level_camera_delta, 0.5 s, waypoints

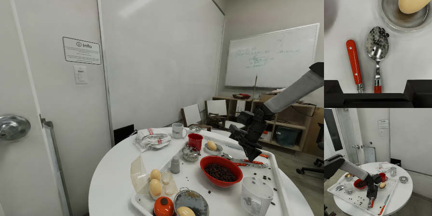R 461 393 547, -30 95 6, 29 3 96, 34. Camera 426, 0 24 97, 100 -1 0

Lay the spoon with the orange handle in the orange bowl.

R491515506502500500501
